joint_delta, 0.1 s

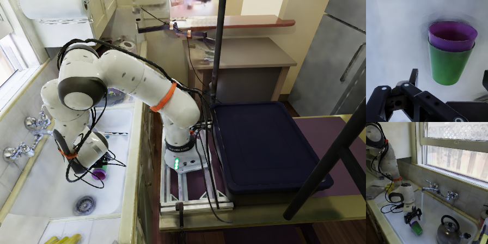R joints 21 45 -16 -136 50 182 51, 433 -86 -73, 3 -20 -98, 100 -2 3, 86. Camera 4 626 862, -4 -74 -67, -100 5 0

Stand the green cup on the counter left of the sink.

R478523526525534520472499
